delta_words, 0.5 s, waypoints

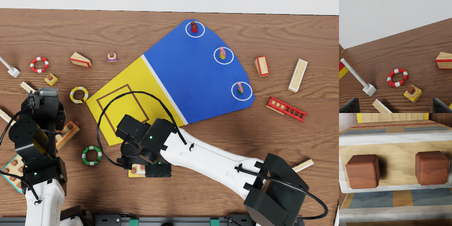R -9 809 165, -2 100 3, -2 -3 100, 63. L -313 698 310, -25 23 94, 90 40 14, 48. Camera 893, 3 93 36, 100 -3 0

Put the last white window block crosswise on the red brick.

R right 3 up 1 near 2 tipaway 0 close 11 L right 0 close 1
